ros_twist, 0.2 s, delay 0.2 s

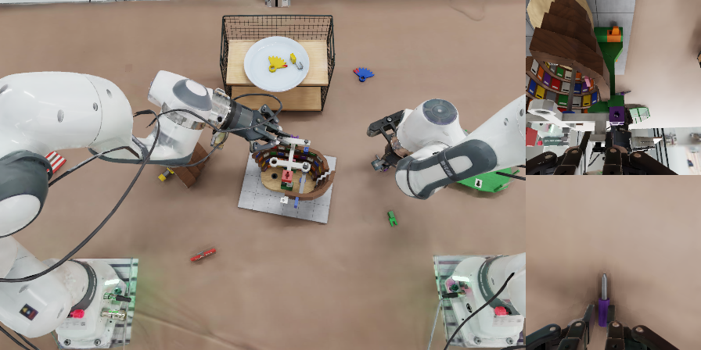R 338 -311 18, 3 1 -100, 43 -90 0, 15. L 360 -6 184, -17 -84 -52, 98 -20 -1, 14. Camera -41 28 1065, 32 2 -95, -1 -100 -3

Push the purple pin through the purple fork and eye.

right_twist: {linear: {x: 0.002, y: 0.008, z: 0.151}, angular: {x: 0.01, y: 0.02, z: 0.04}}
right_gripper: {position: 0.000}
left_twist: {linear: {x: 0.000, y: 0.000, z: 0.000}, angular: {x: 0.00, y: 0.00, z: 0.00}}
left_gripper: {position: 0.000}
